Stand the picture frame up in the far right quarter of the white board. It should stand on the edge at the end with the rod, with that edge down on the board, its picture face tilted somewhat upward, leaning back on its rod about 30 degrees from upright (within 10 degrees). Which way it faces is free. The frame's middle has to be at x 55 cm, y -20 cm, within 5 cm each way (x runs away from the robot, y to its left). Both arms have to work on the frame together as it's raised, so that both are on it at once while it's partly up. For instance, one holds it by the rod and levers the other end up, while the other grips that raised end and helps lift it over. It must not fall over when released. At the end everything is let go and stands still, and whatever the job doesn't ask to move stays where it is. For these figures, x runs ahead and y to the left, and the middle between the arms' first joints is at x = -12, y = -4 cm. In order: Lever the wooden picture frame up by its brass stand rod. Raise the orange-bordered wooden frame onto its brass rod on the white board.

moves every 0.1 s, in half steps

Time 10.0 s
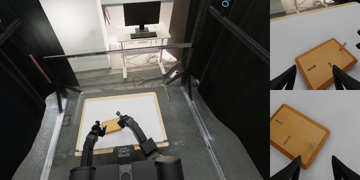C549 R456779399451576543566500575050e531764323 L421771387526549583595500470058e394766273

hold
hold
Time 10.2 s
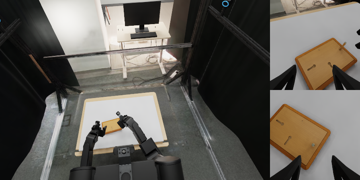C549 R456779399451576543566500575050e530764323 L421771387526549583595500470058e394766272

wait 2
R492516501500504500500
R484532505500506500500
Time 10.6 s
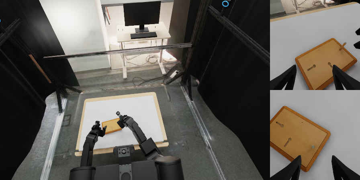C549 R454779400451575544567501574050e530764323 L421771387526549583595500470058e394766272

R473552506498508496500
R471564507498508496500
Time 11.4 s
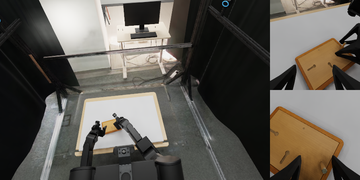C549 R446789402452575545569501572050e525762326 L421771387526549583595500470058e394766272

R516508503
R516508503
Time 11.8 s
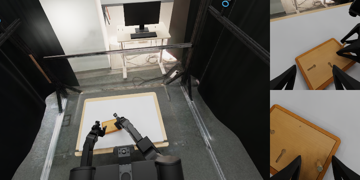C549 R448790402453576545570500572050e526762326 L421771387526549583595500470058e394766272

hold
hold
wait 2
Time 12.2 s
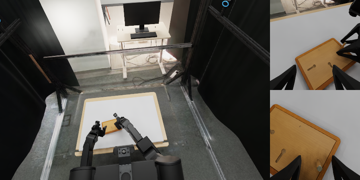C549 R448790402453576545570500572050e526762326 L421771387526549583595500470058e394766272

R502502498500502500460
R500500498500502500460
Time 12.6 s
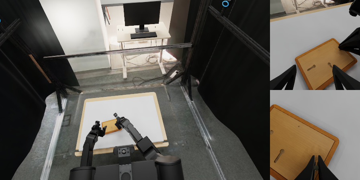C549 R448790403454576546570500571006e526762326 L421771387526549583595500470058e394766272

hold
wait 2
R514492505499506506496
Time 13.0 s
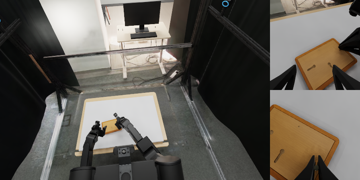C549 R448790403454576546570500571006e526762326 L421771387526549583595500470058e394766272

R527482512497510510496
R556478527496522518496 L509502507499500492500
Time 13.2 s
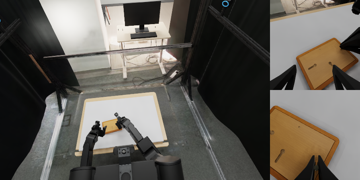C549 R451789404453575546573504568006e528763325 L421770387527549583595499470058e394766272

R579472541500532522496 L519502512497500484500
R594472549501538528496e546512478 L532502525495498471500
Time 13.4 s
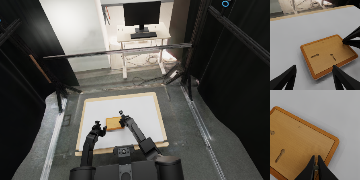C549 R459788408453572551580511559006e531764323 L423770387531547583595492469058e395767273

R596474549503540532496e544510478 L545508534491498461500
R596476551507540533496 L554508545492496457500
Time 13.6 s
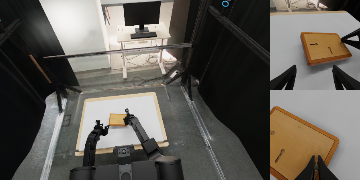C549 R468786413453566559586519547006e535765321 L428771389537545582593478470058e400768275

R586480546507538539496 L556506549492496453500
R571486536506534541496 L562510550491498449500
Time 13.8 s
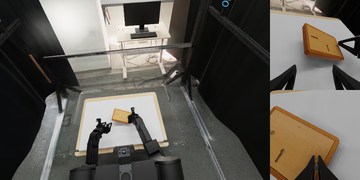C549 R474785416452560564588528539006e536766318 L433770392542540581589466471058e404770278

R567490536508530541496 L562512552488498451500
R554494529507524539496 L563512556488496451500
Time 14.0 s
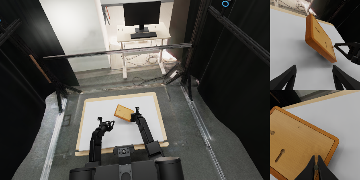C549 R480783420451550571586540532006e536767315 L438771396548535580582449473058e410771282

R542502522505518535496 L567510556488498451500
R525508512504512524496e511502491 L565514554490500457500
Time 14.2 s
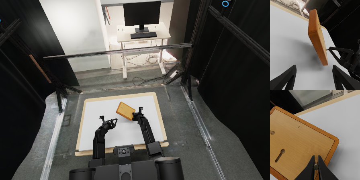C549 R484782423449541576582550528006e537768314 L445771401554529579572435475058e416772286

R518510506501508516496e512500497 L557514553491498463500
R510504503501504508496 L544514544492498475500
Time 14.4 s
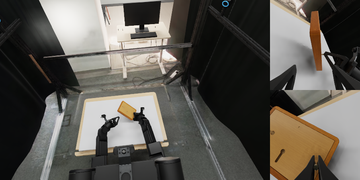C549 R487784424450538578580555525006e538768314 L451772406557523579562425478058e421772291

L539512538493500485500e509492537
R496500498 L522508524497500492500e494494526
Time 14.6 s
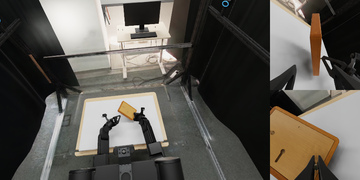C549 R487784424450538578580555524006e538768313 L453772409556521580558421480058e422771293

R496498500 L517506512
R496498500 L510506505
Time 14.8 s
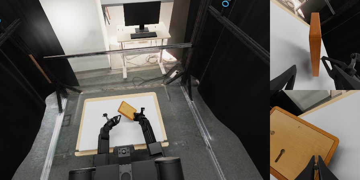C549 R487784424450538578580555524006e538768313 L453773409557521580558421480058e422771294

L510504505
L510504505
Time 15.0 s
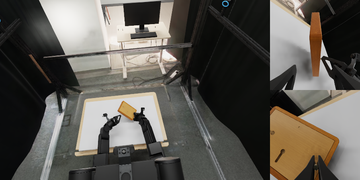C549 R487784424450538578580555524006e538768313 L454773409557521580558421480058e422771294

L510504505
L506502505
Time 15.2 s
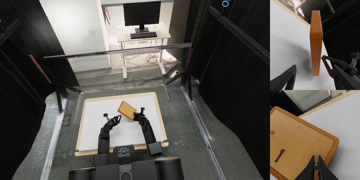C549 R487784424450538578580555524006e538768313 L454773409557522579557421480058e422771294

L504498504
hold
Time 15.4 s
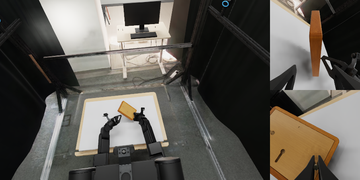C549 R487784424450538578579555525006e538768313 L454773410557521579557421480058e422771294

hold
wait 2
L510502519
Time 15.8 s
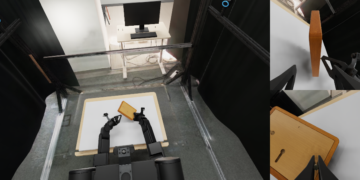C549 R487784424450537578579556525006e538768313 L455773410557521579557421480058e422771295

L521504536496500500500
L535506553
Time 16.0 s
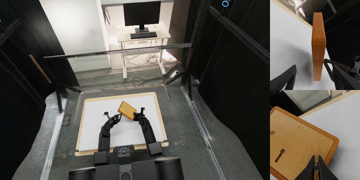C549 R487784424450537578579556525006e538768313 L455774415556523579558421481058e422769299

L547508560
L548514548e501478554
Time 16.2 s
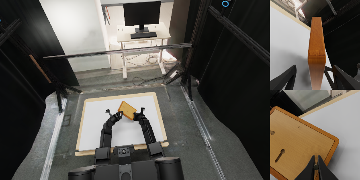C549 R487784424450537578579556525006e538768313 L458773419556522580558421481058e423768304

L539518534e494482542
L523516512
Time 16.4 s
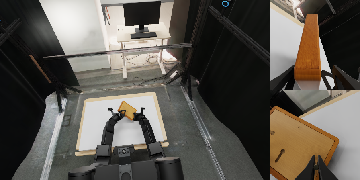C549 R487784424450537578579556525006e538768313 L464774424558522579557420481058e423766309

L502512502
L496506498
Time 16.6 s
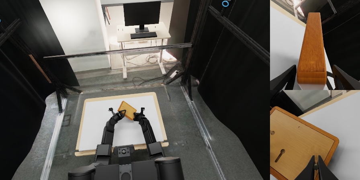C549 R487784424450537578579556525006e538768313 L464775424558523579557420481058e423766309

L498502498
L498504498
hold
L498502498
hold
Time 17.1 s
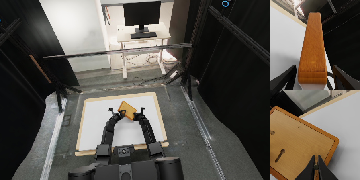C549 R487784424450537578579556525006e538768313 L463775424557523579557420481058e423766309

L498502498498500500460
L498500500500500500460
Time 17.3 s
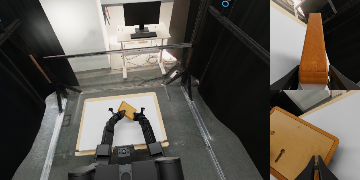C549 R487784424450537578579556525006e538768313 L463775424557523579557420481036e423766309

L498498500500500498460
L500500500500500500475
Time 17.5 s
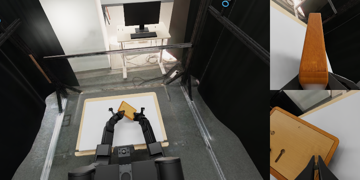C549 R487784424450537578579556525006e538768313 L463775424557523579557420481021e423766309

L498498500500498500480
L500498500500500500480
L500498500500500498480
R502500500501502506496 L504492502504502504490
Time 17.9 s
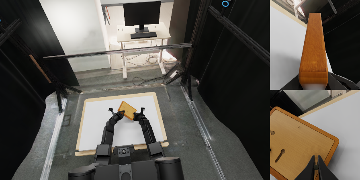C549 R487784424450537578579556525006e538768313 L463775424557523579558420481021e423766309

R504498502505502510496 L510486505505504510490
R510496505508506519496 L519476508510506521490
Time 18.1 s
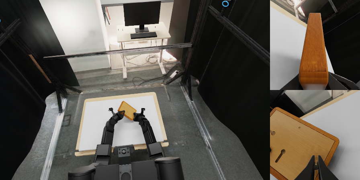C549 R487784423449535579578558525006e538768313 L463775424557524579559422480021e422766309

R513488511514508527496 L529462511515508529490
R513484513517510532496 L535454513517512534490e475480534
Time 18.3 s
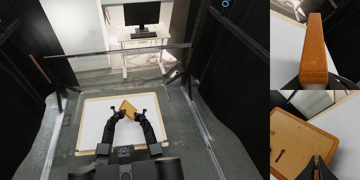C549 R489783424449523583571566526006e538769311 L467771425557526578568431474021e421764312

R509488513515510533496 L535454513519512536490e471476538
R505488514515510537496e497498508 L535452513521512540490
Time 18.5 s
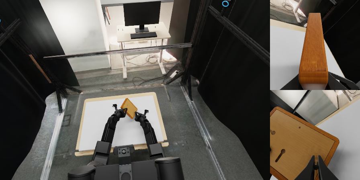C549 R490782426450511586563573527006e538769311 L470767426557529577575443466021e419762316

R505488516517510538496e497494516 L535454511519512538490
R501488516516506528496 L529458511515510531490
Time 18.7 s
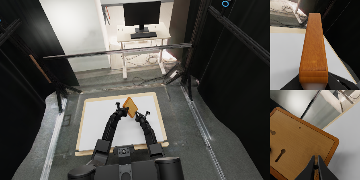C549 R491782426452500588554579529006e538768312 L474765427556533576580454461021e418760319

R500482522514506523496 L525460512516508526490
R496478520510504519496 L521462510514506519490
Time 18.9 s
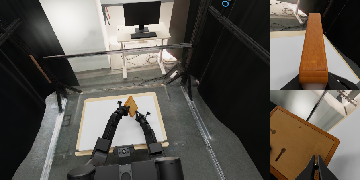C549 R492781427454493589549581532006e538768313 L476762428555534576582463457021e417759321

R493484515507502515496 L513470507511504513490
R491486511503500508496 L508478505507502507490
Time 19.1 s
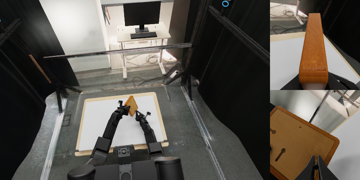C549 R492780428455490589546582533006e537768314 L477761428555534576583466456021e417758322

R491486509 L504484504e491490511
R491484509 L504484504e491492509
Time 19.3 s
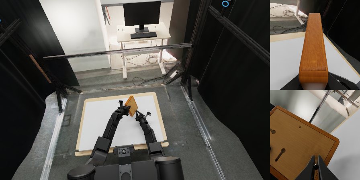C549 R492781428455490589546583532006e537767315 L477761428554535576583467455021e417757322

R491484509 L502484502
R491484509 L502484504
